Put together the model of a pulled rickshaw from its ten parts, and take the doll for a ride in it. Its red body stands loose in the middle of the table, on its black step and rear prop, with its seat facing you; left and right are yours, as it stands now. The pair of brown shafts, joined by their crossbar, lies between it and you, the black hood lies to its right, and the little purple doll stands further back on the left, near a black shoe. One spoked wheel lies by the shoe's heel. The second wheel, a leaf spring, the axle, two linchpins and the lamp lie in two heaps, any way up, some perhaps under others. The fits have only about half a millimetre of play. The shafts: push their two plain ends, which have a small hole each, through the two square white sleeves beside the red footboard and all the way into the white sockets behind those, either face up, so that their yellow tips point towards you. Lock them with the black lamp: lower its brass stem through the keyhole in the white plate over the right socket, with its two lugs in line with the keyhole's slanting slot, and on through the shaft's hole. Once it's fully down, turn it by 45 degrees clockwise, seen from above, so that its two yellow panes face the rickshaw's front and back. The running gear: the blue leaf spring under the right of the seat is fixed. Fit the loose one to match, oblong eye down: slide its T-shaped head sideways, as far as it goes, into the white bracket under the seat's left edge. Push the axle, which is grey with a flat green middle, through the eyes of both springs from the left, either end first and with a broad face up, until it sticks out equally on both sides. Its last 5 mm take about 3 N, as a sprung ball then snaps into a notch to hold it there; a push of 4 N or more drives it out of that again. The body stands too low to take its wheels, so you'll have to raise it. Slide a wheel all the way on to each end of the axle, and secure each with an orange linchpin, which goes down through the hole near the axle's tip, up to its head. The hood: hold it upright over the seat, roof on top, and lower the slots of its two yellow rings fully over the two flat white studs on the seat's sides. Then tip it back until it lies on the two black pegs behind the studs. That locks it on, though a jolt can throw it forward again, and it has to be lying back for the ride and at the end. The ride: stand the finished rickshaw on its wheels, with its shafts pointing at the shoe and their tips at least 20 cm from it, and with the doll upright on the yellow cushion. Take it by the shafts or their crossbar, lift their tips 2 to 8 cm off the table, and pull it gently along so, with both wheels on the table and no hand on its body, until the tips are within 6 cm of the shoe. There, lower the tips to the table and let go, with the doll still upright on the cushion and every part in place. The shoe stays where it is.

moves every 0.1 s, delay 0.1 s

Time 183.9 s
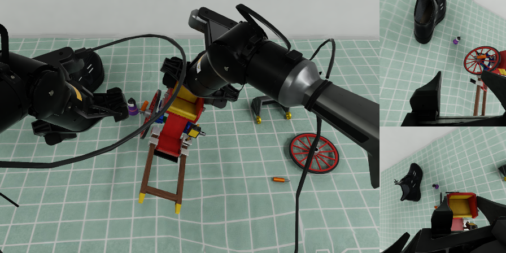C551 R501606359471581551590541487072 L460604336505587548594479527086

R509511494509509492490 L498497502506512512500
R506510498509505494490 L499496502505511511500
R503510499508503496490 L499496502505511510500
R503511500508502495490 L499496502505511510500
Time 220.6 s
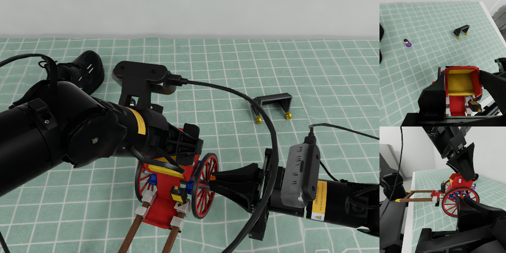C551 R510604308408523531533504594008 L496597320536580548591481464072

R501488506503502503492
R501489506502502503492
R502489506502502503492
R501490505502501502492
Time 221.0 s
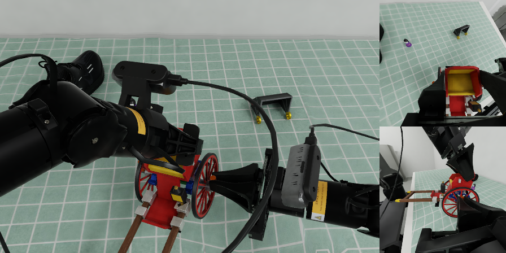C551 R511604308408522532533504594008 L496597320536580548591481464072

R501491504
R500492504
R500494503
R500496501
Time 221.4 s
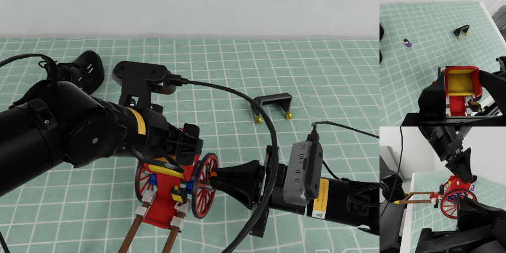C551 R511602309408521533534503594008 L496596320536580548591481464072

hold
hold
hold
hold
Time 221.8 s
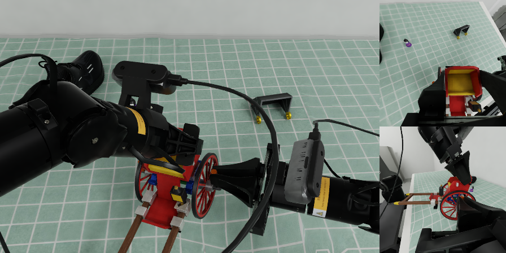C551 R511601309408520533534502594008 L496596320536580548591481464072

hold
R500503500
R500505500
R500504500
R500504500
R500505500
R500504500
R500504500
R500504500
R501504500
R501503500
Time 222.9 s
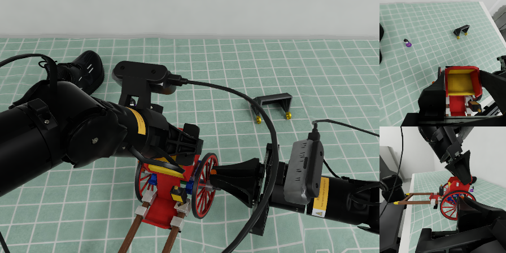C551 R511602309408520533534502594008 L496596320536580548591481464072

R501502499
hold
hold
hold
